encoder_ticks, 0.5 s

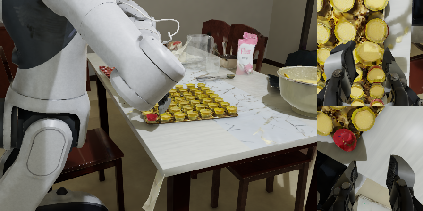R joints -46 -41 16 -132 -48 44 75, 269 -94 83, 29 19 -94, 57 -82 1, 45. L joints 7 -43 15 -114 33 -24 -47, 287 91 80, -4 -33 -94, -99 14 -1, 36. Camera -46 -941 450, 32 87 -37, 94 -35 0
1528,1584,2230,540,1502,2547,2907,45,2130,1557,2223,745,2421,1780,1512,36

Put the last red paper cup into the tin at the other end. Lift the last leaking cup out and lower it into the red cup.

1486,1726,2295,510,1604,2461,2811,44,2163,1433,2194,772,2391,1861,1453,33
